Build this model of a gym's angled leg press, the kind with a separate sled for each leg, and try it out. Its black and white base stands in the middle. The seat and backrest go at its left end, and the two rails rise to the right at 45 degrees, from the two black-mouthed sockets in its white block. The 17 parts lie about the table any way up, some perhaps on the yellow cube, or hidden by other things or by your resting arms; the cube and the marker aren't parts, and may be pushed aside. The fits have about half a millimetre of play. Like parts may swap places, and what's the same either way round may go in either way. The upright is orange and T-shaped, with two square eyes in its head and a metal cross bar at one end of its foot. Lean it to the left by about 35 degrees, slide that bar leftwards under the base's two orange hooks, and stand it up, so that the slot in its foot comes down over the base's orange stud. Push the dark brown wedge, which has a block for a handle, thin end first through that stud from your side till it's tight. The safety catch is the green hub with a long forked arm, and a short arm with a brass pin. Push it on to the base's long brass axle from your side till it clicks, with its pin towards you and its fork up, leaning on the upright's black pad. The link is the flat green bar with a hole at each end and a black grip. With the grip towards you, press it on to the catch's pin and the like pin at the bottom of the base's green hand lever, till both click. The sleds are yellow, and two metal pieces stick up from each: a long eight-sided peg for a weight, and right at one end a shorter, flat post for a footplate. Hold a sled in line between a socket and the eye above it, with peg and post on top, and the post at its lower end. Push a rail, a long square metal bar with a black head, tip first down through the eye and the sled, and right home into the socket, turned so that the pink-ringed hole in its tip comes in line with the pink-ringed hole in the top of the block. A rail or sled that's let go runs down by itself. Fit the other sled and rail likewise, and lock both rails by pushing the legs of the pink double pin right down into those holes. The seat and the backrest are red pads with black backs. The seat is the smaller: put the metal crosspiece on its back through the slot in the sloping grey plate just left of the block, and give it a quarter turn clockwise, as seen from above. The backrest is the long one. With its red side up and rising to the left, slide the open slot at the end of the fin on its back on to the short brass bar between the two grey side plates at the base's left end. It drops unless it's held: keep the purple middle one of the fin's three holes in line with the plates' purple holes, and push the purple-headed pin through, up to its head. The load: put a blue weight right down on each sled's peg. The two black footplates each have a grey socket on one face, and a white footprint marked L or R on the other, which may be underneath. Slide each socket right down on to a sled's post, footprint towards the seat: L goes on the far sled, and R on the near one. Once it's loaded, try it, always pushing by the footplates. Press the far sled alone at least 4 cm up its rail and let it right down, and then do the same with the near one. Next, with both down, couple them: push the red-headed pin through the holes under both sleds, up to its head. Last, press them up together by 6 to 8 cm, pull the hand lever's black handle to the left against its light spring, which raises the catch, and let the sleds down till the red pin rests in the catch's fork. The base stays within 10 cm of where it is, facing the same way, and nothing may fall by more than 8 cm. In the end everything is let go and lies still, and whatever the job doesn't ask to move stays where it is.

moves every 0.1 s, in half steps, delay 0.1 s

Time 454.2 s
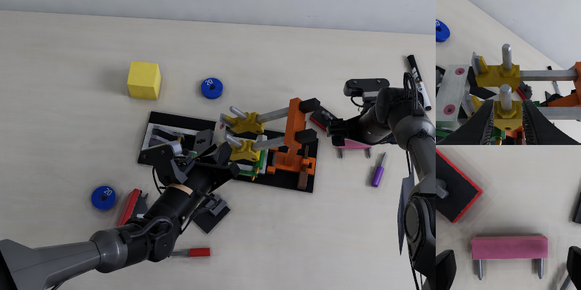C566 R575731354499598517600500502091 L502698334547535581572431488025

R498532498
R498532498
R498528496
R498522496
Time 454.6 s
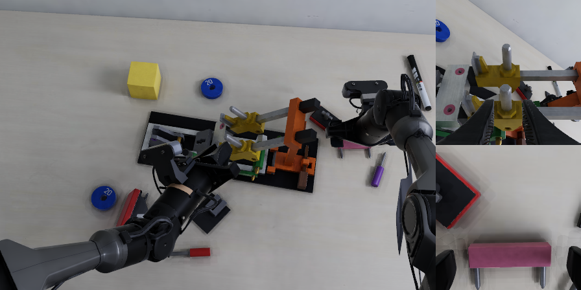C566 R575734354499598517600500502091 L502698334547535581572431488025

R497518494
R497516494
R497514494
R497514494
R497516494
R497514494
R497514494
R497514494
R497516494
R497514494
R497512494
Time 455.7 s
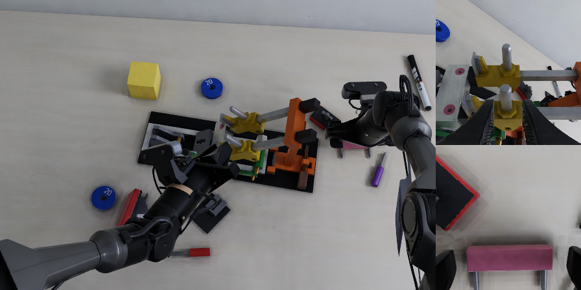C566 R575735354499598517600500502091 L502698334547535581572431488025

R498510496
R498510496
R498510496
R498510496
R498510496
R498510496
R498508496
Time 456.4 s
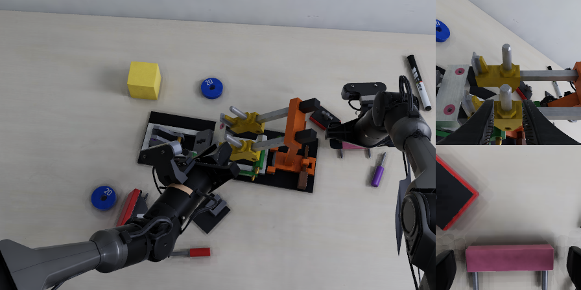C566 R575736354499599517600500502091 L502698334547535581572431488025

R498504498
hold
hold
R498500500500500500460
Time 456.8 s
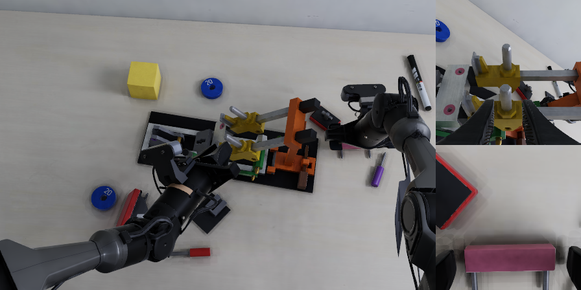C566 R575736354499599517600500502091 L502698334547535581572431488025

R498500500500500500460
R498500500500500500460
R498500500500500500460
R500500500500502500460
